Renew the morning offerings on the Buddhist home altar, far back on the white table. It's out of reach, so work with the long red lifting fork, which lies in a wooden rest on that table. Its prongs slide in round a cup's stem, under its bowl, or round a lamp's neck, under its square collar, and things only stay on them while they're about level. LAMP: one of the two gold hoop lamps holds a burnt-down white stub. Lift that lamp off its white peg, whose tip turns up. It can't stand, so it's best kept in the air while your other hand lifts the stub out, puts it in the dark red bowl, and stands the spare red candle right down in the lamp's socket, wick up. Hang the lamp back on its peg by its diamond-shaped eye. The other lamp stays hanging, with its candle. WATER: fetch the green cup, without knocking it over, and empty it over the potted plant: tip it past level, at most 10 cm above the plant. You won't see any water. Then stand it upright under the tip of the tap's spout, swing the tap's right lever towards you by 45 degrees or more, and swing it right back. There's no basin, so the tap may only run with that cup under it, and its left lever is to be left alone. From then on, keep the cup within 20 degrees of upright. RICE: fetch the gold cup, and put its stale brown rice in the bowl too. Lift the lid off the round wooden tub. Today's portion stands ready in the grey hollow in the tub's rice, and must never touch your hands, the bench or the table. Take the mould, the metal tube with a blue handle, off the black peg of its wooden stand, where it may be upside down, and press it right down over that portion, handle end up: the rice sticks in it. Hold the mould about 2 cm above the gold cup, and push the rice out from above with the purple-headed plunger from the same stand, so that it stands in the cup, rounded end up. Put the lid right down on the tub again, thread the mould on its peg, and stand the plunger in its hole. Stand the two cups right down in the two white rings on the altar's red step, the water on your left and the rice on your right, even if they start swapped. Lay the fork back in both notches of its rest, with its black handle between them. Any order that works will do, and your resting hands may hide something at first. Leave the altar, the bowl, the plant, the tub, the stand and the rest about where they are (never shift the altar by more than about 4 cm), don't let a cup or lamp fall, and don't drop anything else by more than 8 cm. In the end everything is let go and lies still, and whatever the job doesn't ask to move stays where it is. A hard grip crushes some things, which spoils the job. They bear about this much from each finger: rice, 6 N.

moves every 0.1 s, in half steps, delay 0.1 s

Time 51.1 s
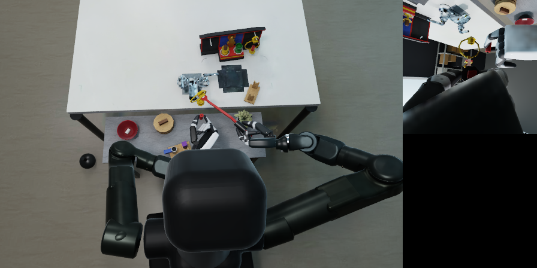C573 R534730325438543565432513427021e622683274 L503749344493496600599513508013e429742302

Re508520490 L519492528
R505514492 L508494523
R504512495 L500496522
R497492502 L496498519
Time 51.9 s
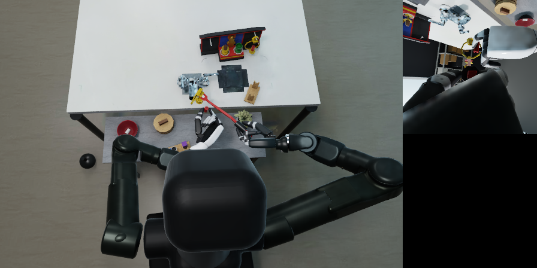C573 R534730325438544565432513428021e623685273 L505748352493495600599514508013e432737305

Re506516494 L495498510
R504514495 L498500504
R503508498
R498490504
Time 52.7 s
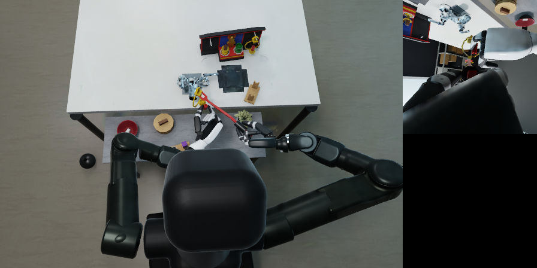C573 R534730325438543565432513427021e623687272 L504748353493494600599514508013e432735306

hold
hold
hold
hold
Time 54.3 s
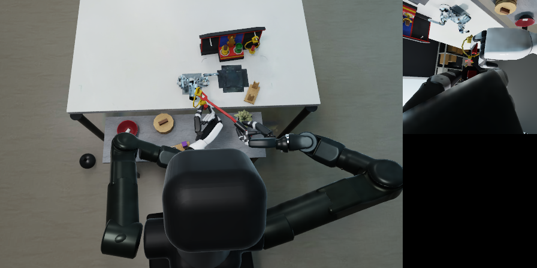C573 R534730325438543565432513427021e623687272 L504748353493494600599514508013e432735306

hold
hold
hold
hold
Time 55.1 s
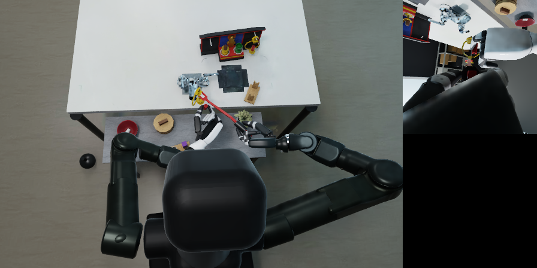C573 R534730325438543565432513427021e623687272 L504748353493494600599514508013e432735306

hold
hold
hold
hold
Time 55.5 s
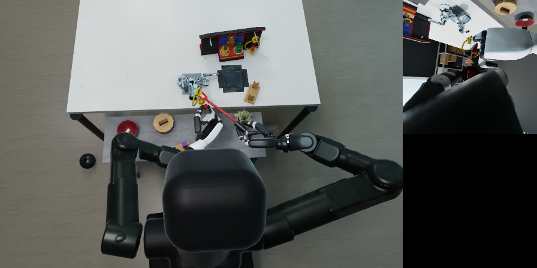C573 R534730325438543565432513427021e623687272 L504748353493494600599514508013e432735306

hold
hold
hold
hold
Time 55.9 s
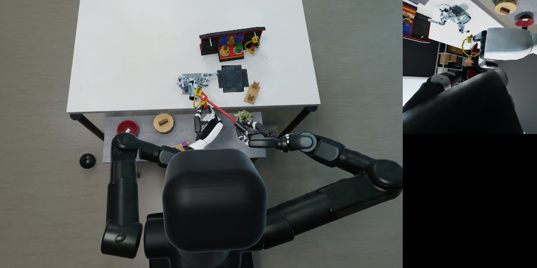C573 R534730325438543565432513427021e623687272 L504748353493494600599514508013e431736306

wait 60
L490500473
L478502445
L457504445495504496494
L437506458490506492494
L442502481491502494494
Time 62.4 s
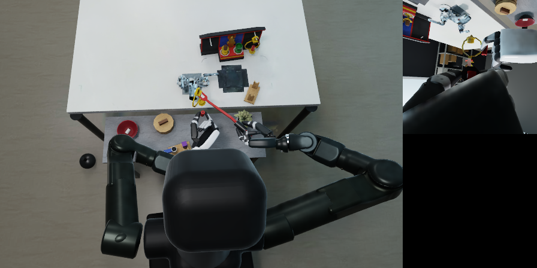C573 R534730325438543565432513427021e623687272 L498747345495496600599512505013e425736304

L439500490490504492494
L432496494488506486494
L417494494488508486494e395476456
L440498499491502494494e427488464
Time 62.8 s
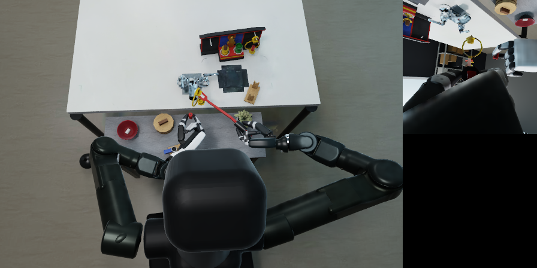C573 R534730325438543565432513427021e623687272 L487746343501504600600504499013e411732300

L442496517489502490494
L447488532486508483494
L433482544486506483494
L432480556487504484494
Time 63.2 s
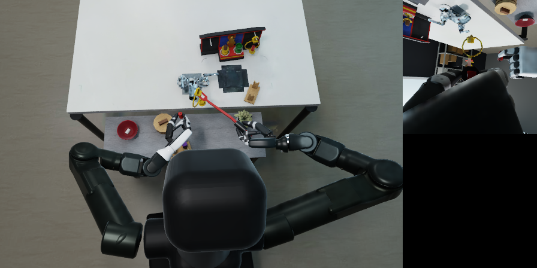C573 R534730325438543565432513427021e623687272 L477746346508514599600494493013e397726294

L442476564486506483494
L448476563489506483494e456474466
L461474568490506485494e471492474
L469478573488506482494
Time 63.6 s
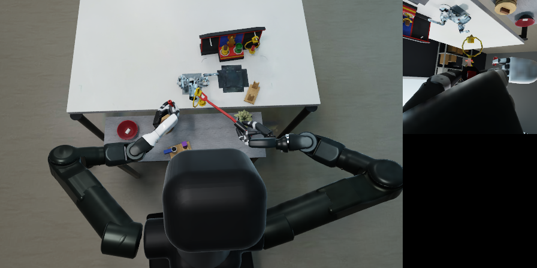C573 R534730325438543565432513427021e623687272 L469742358517523596597481487013e389718290

L474486570487504484494
L500484569492504488494
L524480570495504489494e533530521
L538480566496506491494e542542525
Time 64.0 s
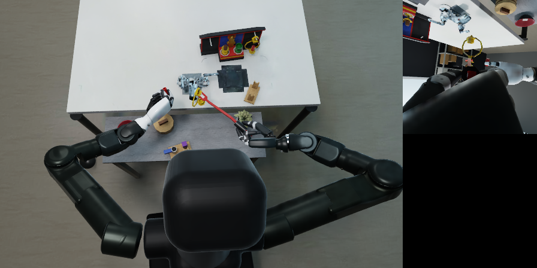C573 R534730325438543565432513427021e623687272 L467740372521529593595472487013e390718291

L548488559495504489494
L545504559493502493494
L549502556494504494494
L553490559497504495494e561518539
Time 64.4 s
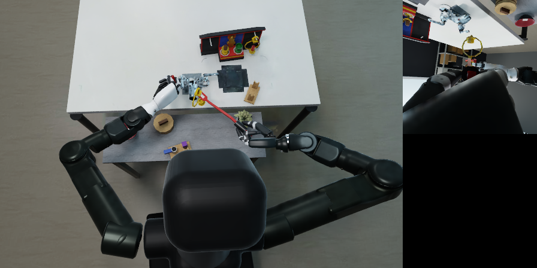C573 R534730325438543565432513427021e623687272 L475740382526532591593466486013e399723297

L554486560497504495494e567516537
L552490554496504493494
L555492543497502495494
L556492535497502495494
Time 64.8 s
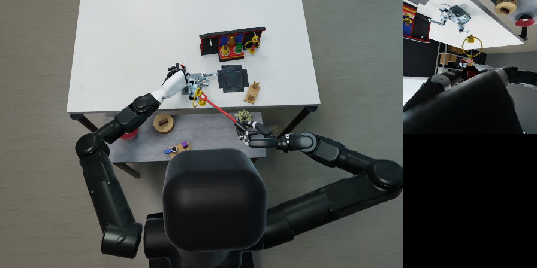C573 R534730325438543565432513427021e623687272 L483739393528533590592463486013e410725303

L557494503
L552498481
L541502471
L532504472
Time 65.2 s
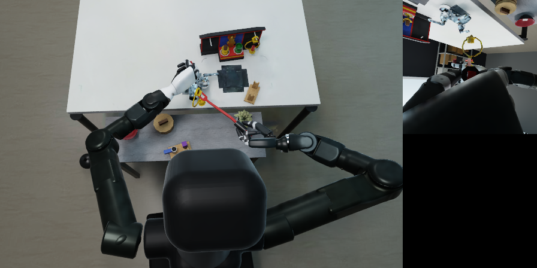C573 R534730325438543565432513427021e623687272 L492737392529533590591460485013e416725306

L522504479
L515506483e504516495
L510508489e504516495
L510508489
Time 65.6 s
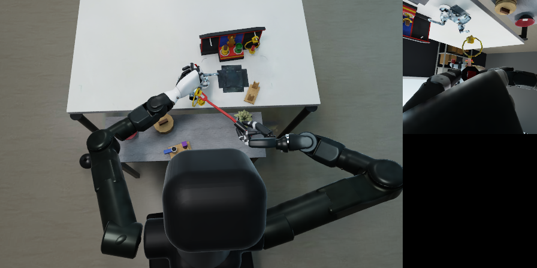C573 R534730325438543565432513427021e623687272 L495737389530533590591461484013e416726306

L510504489
L511504488
L510504489
L510506489
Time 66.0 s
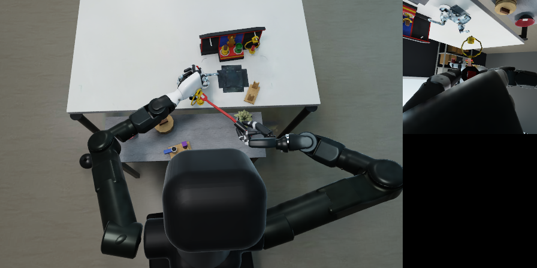C573 R534730325438543565432513427021e623687272 L497737387530533590591461484013e417727305

L511506488
L511506488
L512506490
L512506490
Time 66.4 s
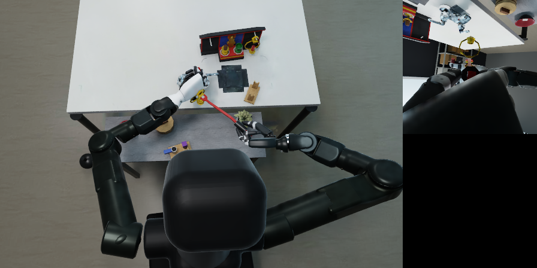C573 R534730325438543565432513427021e623687272 L499737386530533590591461484013e417728305

L507506493
L504506495
L501506497
L501506497
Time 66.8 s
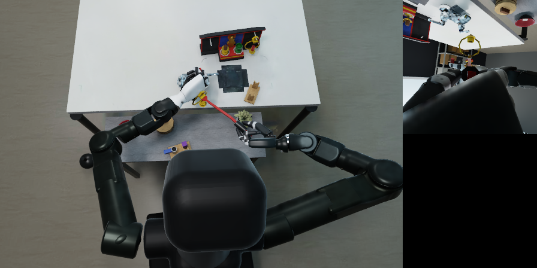C573 R534730325438543565432513427021e623687272 L499737385530533590590460484013e417728305

L499504498
L500504500
hold
hold
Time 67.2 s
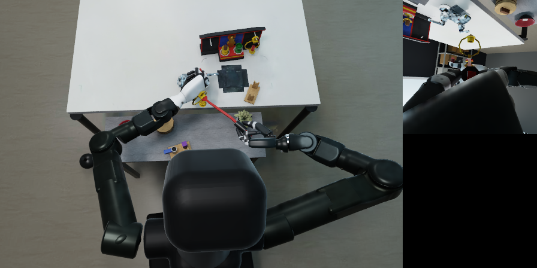C573 R534730325438543565432513427021e623687272 L500738385530533589591461484013e417728305

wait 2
L489496512
L476490523502500499494
L466490532
L465492535
L450492544
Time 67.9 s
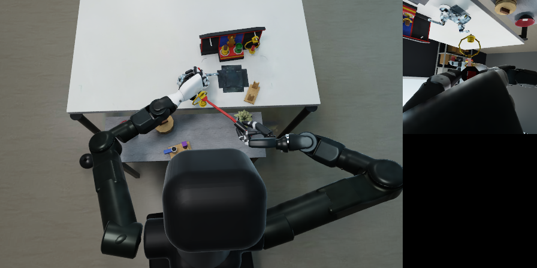C573 R534730325438543565432513427021e623687272 L496740388530535589591462484013e417728305

L442486550
L455486537
L454492503503494501494
L450498475504496502494
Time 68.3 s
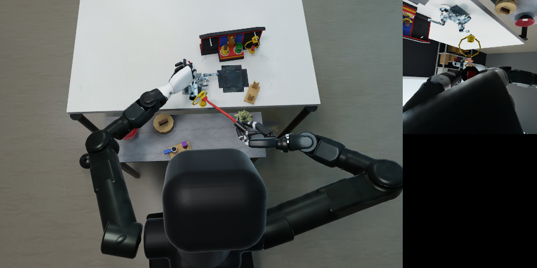C573 R534730325438543565432513427021e623687272 L487739394529534589591462485013e413726304

L447500456505498504494
L437508448503496505494
L442506440505496504494e434514450
L465504461e460514464
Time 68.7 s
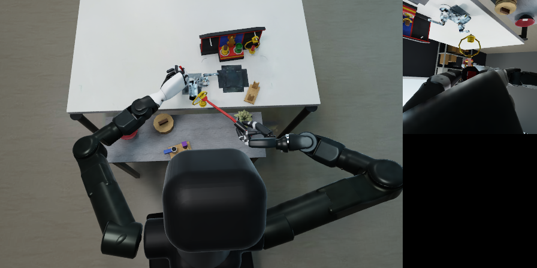C573 R534730325438543565432513427021e623687272 L478738385527531591593466484013e403726298

L464508459501496502494
L456506450503496505494
L452502438503498505494
L459508462
